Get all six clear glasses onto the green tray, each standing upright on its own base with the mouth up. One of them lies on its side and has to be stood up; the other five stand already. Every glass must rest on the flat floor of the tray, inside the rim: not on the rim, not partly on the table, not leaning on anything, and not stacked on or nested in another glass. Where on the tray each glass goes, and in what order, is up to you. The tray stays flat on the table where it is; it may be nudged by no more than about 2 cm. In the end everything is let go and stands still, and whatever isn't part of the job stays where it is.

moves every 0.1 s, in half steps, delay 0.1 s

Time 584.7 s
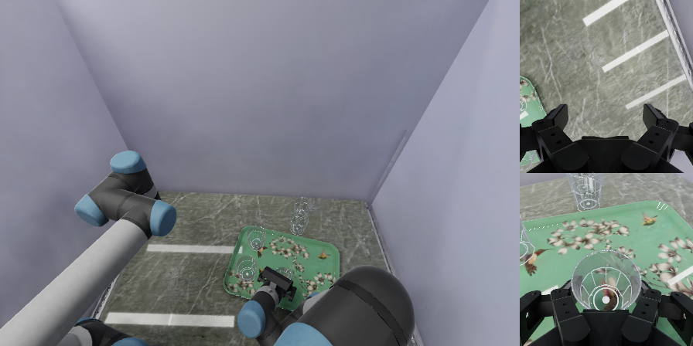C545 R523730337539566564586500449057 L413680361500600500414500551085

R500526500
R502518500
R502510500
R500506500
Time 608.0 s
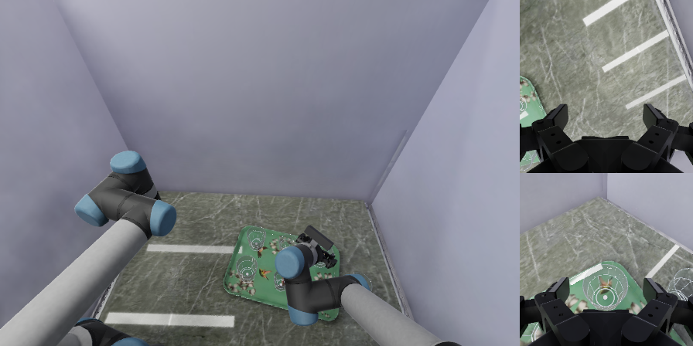C545 R559703354554568551569499428085 L413680361500600500414500551085

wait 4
R502502502500502502500
R506508506498510506500
R513518511497520510500
R519528517495532516500
R527538519495540520500
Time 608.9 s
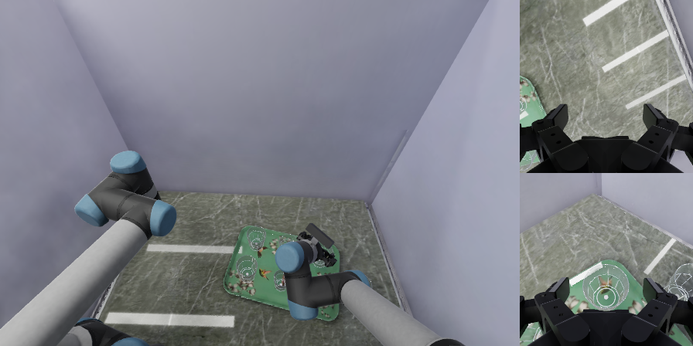C545 R560704355554570546563501423085 L413680361500600500414500551085

R531542518495550522500
R537546514493556522500
R539544510493560520500
R540542506493562518500
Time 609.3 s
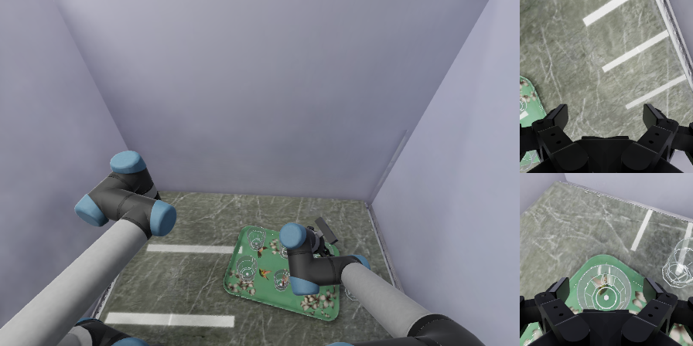C545 R566712358556579526536505407085 L413680361500600500414500551085

R538538500493564514500
R536534496493562512500
R534528492492556508500
R528522493494546506500
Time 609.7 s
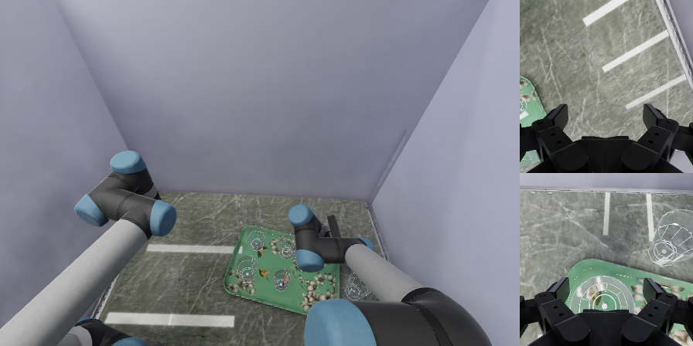C545 R572718358553585501497502400085 L413680361500600500414500551085

R522516493496536502500
R512510495498522502500
R506506498498510500500
hold
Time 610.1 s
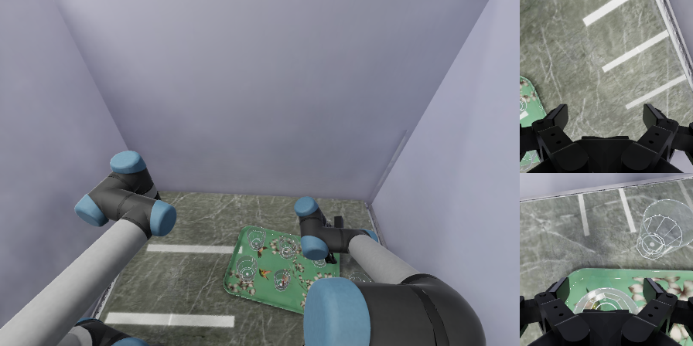C545 R576720357551585488477500403085 L413680361500600500414500551085

hold
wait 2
R502502500498504500500
R508504496498514502500
R514506493496526502500
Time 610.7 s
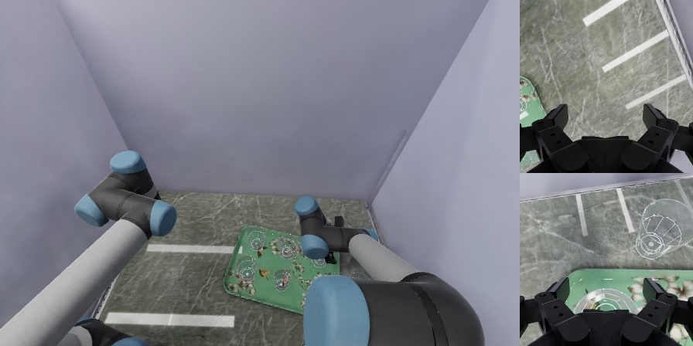C545 R576721357550585486475499403085 L413680361500600500414500551085

R521508487496540500500
R525508485492550498500
R529506479490558497500
R529504477488564493500
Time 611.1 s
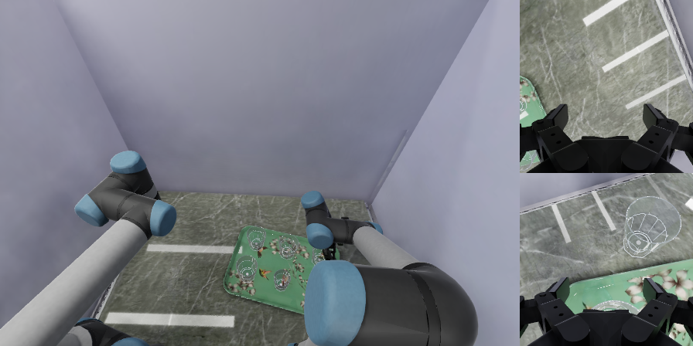C545 R580722355545585471451496413085 L413680361500600500414500551085

R531498472487568489500
R529494471485568487500
R526488469483564485500
R523484471483560483500
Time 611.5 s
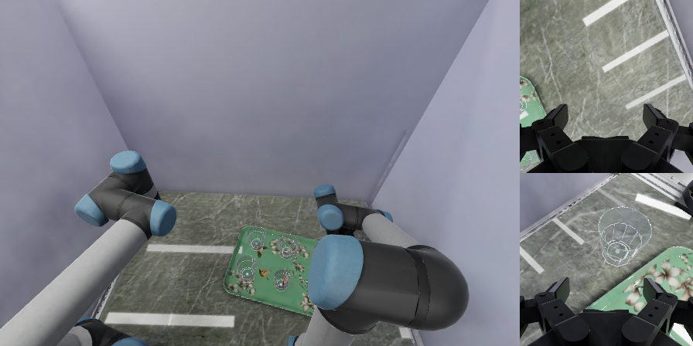C545 R585721349533578447420494441085 L413680361500600500414500551085

R521482475483554483500
R517482479485546485500
R513484483487534489500
R507490490492520492500
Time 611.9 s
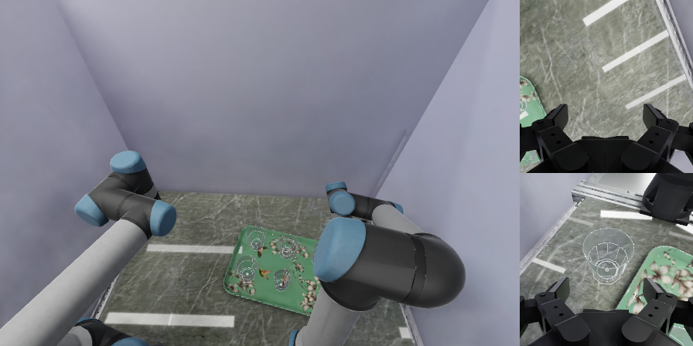C545 R589718345521569431405498470085 L413680361500600500414500551085

R504496496496508496500
hold
hold
hold
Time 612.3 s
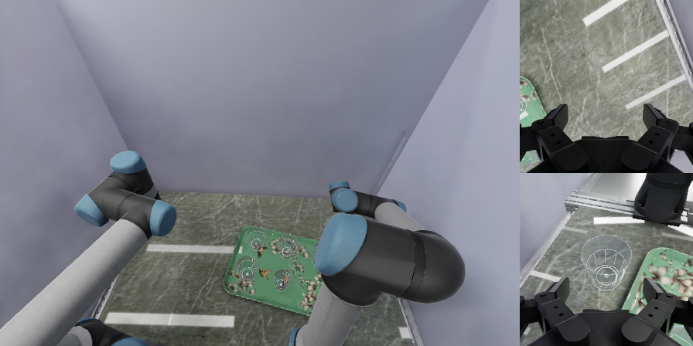C545 R589717344518567428403500476085 L413680361500600500414500551085

hold
R501508490
R505518482
R507524476
R507522478
R505520476
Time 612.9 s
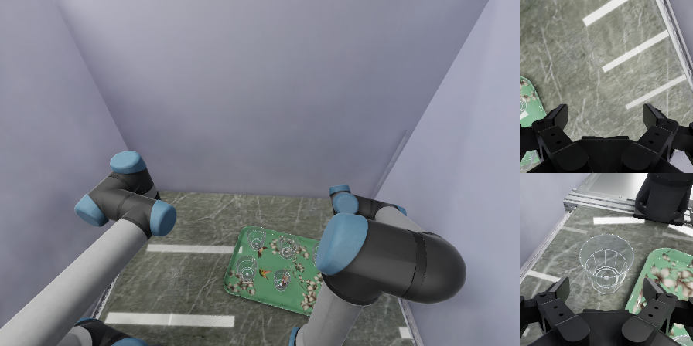C545 R590720341518566427403500476085 L413680361500600500414500551085

R505520476
R505522474
R507522476
R505514482
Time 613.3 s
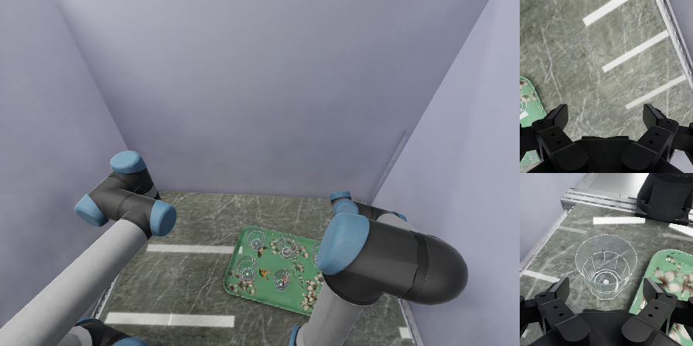C545 R591724337518566427403500476085 L413680361500600500414500551085

R503506490
R503508488
R505514480
R505520474
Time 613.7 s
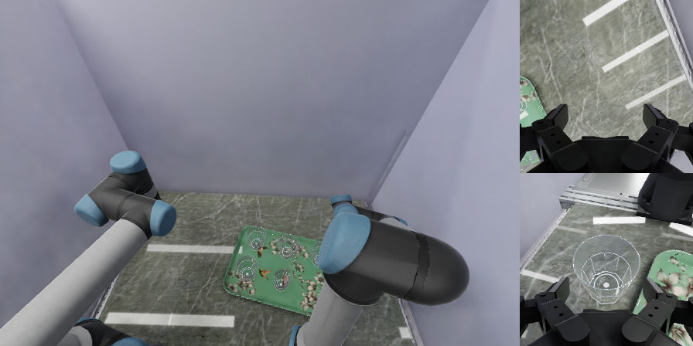C545 R592727335518566427403500476085 L413680361500600500414500551085

R505520474
R507520476
R507520476
R507518476
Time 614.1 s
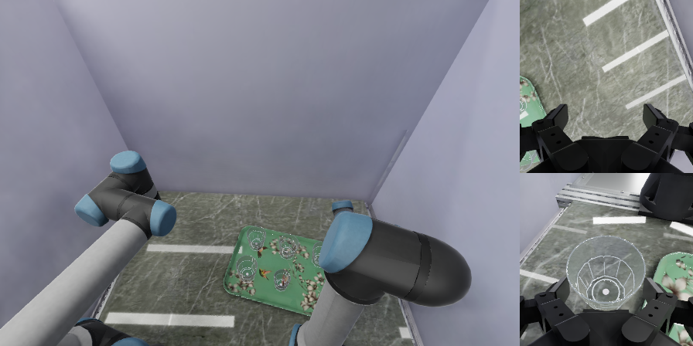C545 R593731330518566427403500476085 L413680361500600500414500551085

R503512484
R503508488
R502504492
R502504492
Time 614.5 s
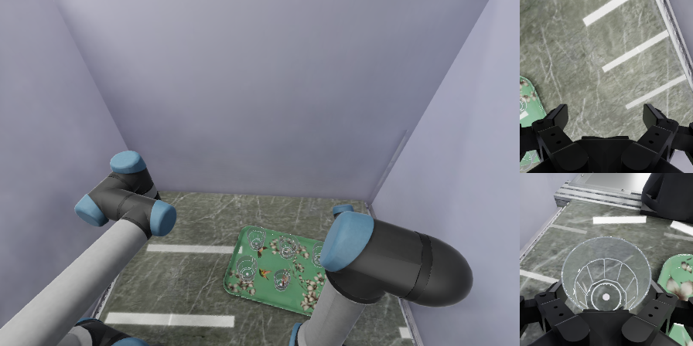C545 R593733328518567428403500476085 L413680361500600500414500551085

R500502496
R500500498502500500475
R500498498500500500475
R500498498500500500477
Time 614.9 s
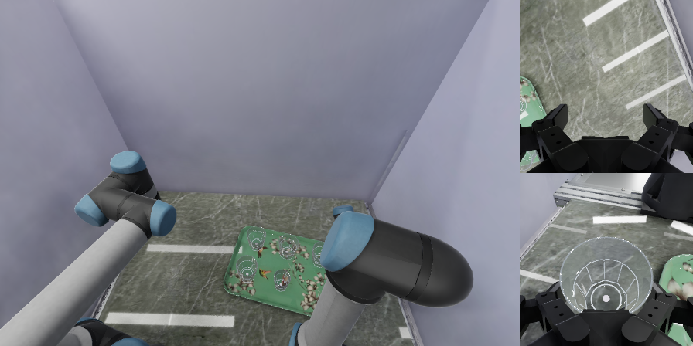C545 R593733327518567428403500476080 L413680361500600500414500551085

R500498498500500500484
R500486500502500500484
R500474500500500500484
R500466500
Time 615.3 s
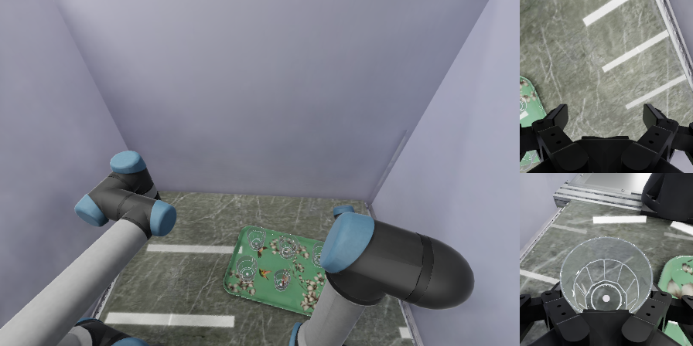C545 R593732327518567428403500476076 L413680361500600500414500551085

R500466500
R500464502
R500464502
R500468502
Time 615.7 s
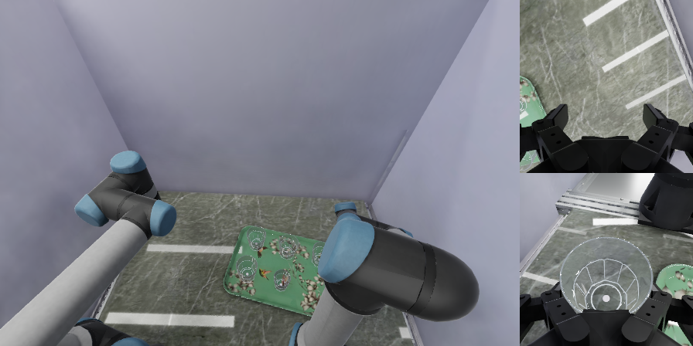C545 R593726327518566427403500476077 L413680361500600500414500551085

R500480502
R500490504
R500496504
R500498502
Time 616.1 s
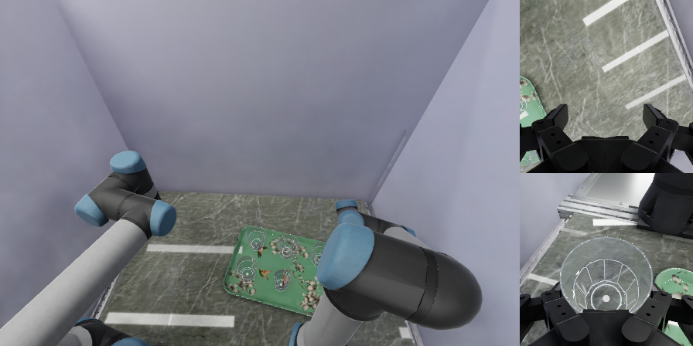C545 R593723327518567427403500476077 L413680361500600500414500551085

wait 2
R490498503500496500490
R462498508500484500490
R425498512500470500490
R390500510500456500490
R374500500500450500490
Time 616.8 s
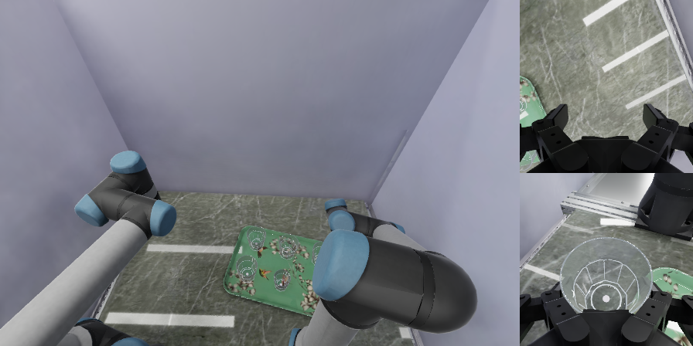C545 R585723328526567430406500465077 L413680361500600500414500551085

R369500489500446500490
R381500480500450500490
R403500477500458500490
R439500481500474500490
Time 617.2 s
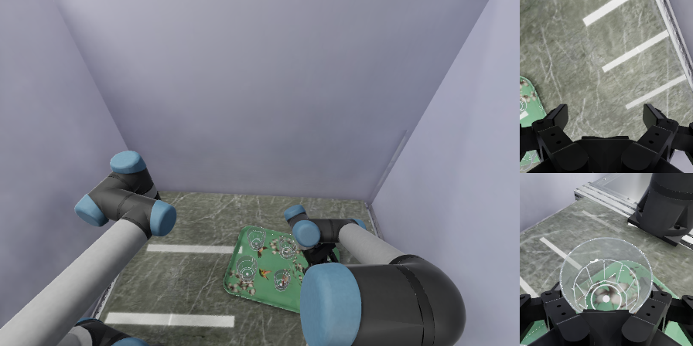C545 R563723327547567442422500437077 L413680361500600500414500551085

R471500489500488500490
R494502494
hold
hold
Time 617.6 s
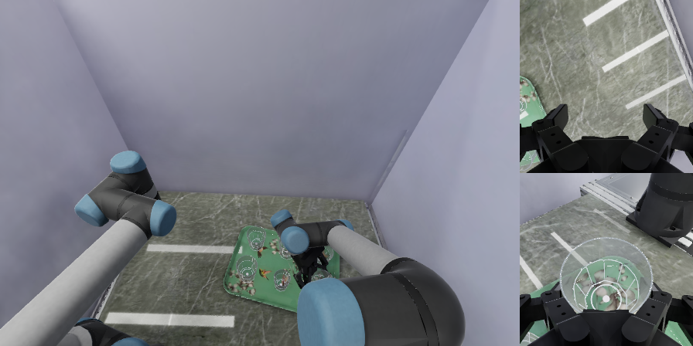C545 R557723325552567446428500431077 L413680361500600500414500551085

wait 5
R500512500
R500524500
R500534500
R500534500
R500534500
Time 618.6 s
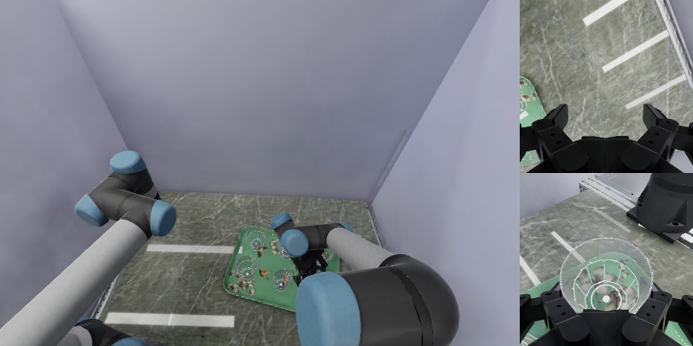C545 R557727325552567447428500431077 L413680361500600500414500551085

R500526498
R500520498
R500512498
R500508500
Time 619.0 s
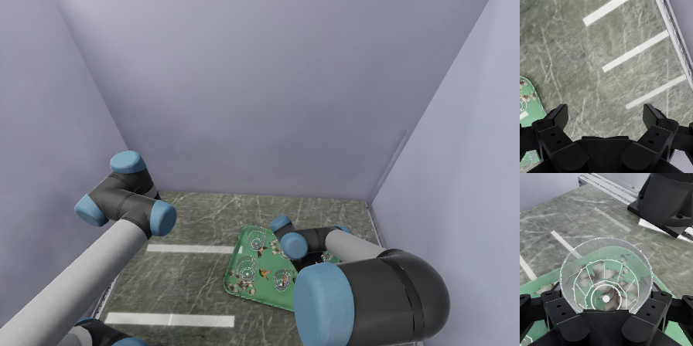C545 R557731325552567447428500431077 L413680361500600500414500551085

R500504498498500500514
R500502498498500500509
R500500500498500500509
hold
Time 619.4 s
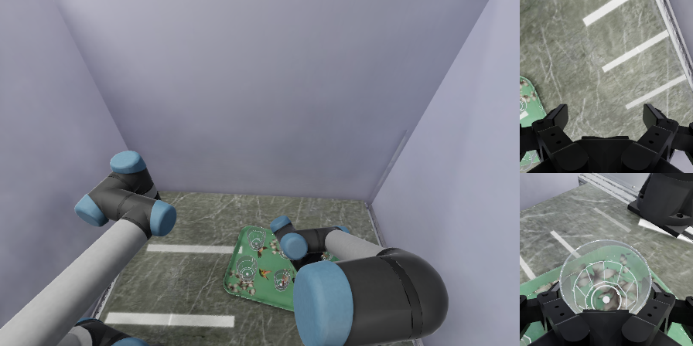C545 R557731325552567446428500431083 L413680361500600500414500551085

R494492506
R487484513
R483478519
R481478519
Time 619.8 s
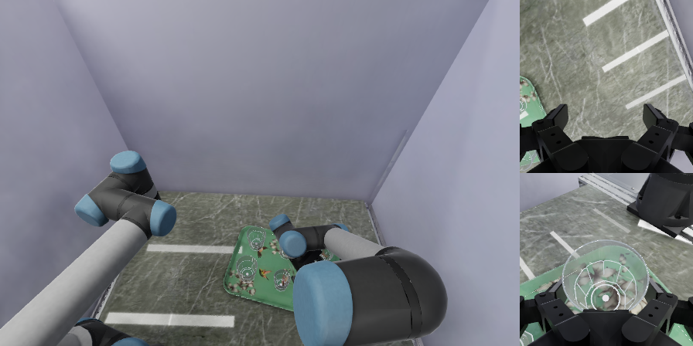C545 R556730326552566446428499431085 L413680361500600500414500551085

R483478517
R485476515
R489472513
R489470513
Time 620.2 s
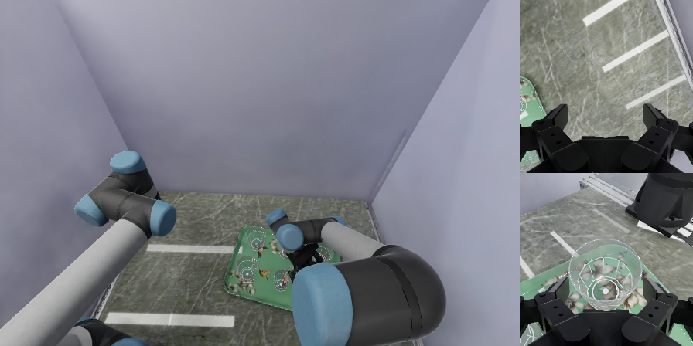C545 R553726329552566446428499431085 L413680361500600500414500551085

R489468513
R489468513
R489466513
R492478508
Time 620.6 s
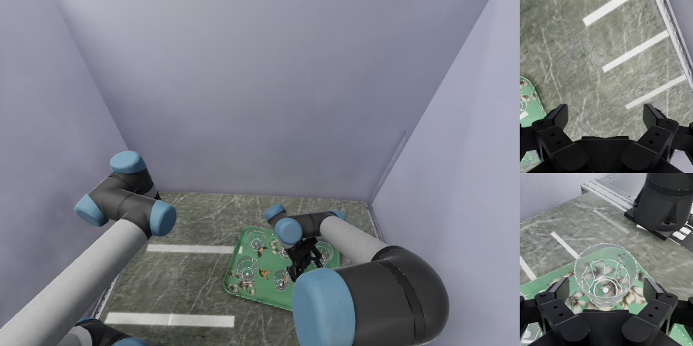C545 R551721331552566446428499431085 L413680361500600500414500551085

R494488504
R498498502
R498496502
hold
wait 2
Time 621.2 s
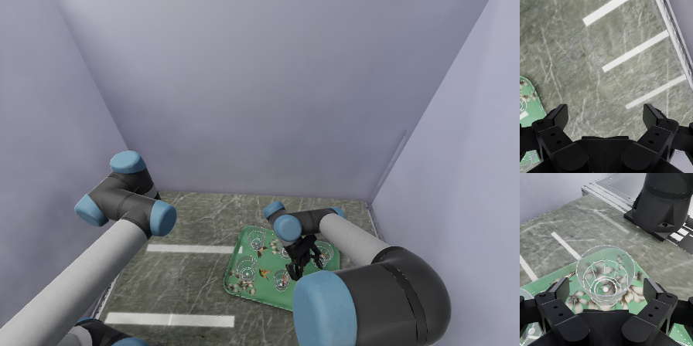C545 R551719331552566446428499431085 L413680361500600500414500551085

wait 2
R502494502502502504500
R510482507505506512500
R521462513511510525500
R533442520518514537500
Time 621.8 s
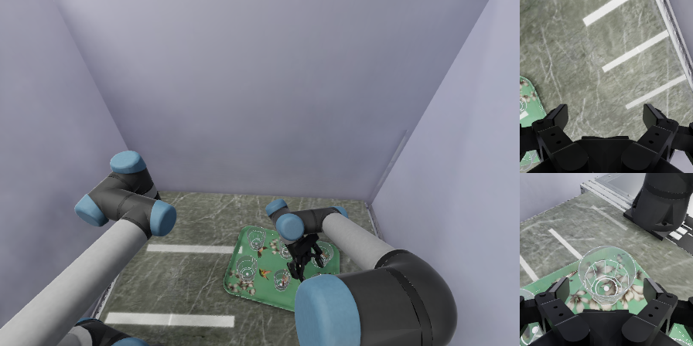C545 R551717332547570446427497432085 L413680361500600500414500551085

R543424524526514547500
R551412525532512548500
R557404523540508548500
R559400521546504542500
